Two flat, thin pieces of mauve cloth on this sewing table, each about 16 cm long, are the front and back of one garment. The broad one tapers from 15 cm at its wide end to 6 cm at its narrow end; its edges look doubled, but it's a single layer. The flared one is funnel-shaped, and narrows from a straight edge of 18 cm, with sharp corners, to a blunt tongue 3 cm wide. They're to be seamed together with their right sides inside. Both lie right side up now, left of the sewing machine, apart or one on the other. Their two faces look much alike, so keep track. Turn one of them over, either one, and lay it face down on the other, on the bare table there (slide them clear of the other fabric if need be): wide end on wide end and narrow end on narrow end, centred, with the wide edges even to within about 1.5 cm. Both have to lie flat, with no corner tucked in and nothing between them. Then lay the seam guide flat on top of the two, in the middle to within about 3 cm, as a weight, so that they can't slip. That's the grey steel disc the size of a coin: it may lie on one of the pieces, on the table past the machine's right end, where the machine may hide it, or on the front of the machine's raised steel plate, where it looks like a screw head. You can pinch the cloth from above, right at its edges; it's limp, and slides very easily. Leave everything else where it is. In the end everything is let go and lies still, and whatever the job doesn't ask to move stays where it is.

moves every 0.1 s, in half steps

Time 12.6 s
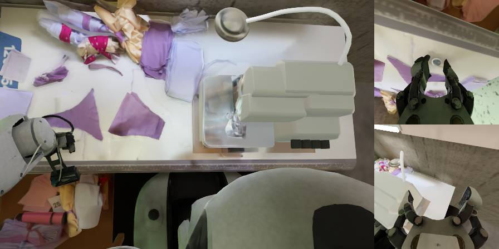C580 R653630311455528585588501547121e640652203 L430711259500600500404500471030e420585212

L522418504
L547434524504510499500
L566470531504518499500
L565490523502520500500
L565494521502518500500
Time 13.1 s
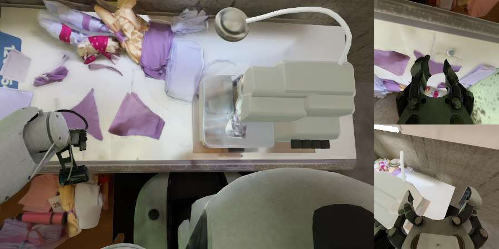C580 R653630311455528585588501547121e640652203 L442701262499600500402499481030e420584209

L569496522502518500500
L575498523500520498500
L548500516500512498500
L548498516500512500495
L560498516500514500495
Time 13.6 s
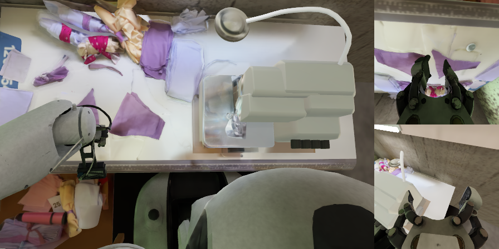C580 R653630311455528585588501547121e640652203 L456701266499600500400499493027e421585219

L578498521500520498500
L546500514502512498500
L548498514502512498500
L560500516500514500500e521496566
L579498523500518500500e530494584
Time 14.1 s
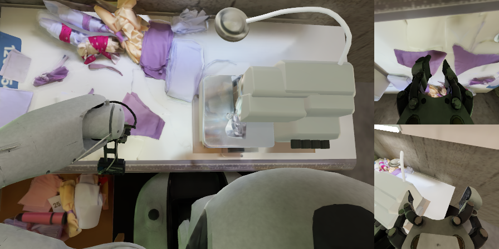C580 R653630311455528585588501547121e640652203 L471701270500600501400500506026e425586232

L544496516500512502500
L546498514500514500500
L558500516500516500500
L576498521500518498500e546492579
L546498514500510498500e535482559
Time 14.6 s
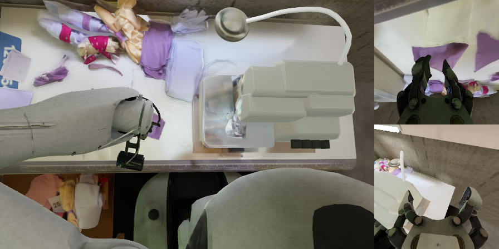C580 R653630311455528585588501547121e640652203 L485701273501600500402500518026e432586247

L542500515502514502495
L554504517502516502495
L568504520500518498500
L538502513500510498500e536494539
L531508509500506500500e535494534
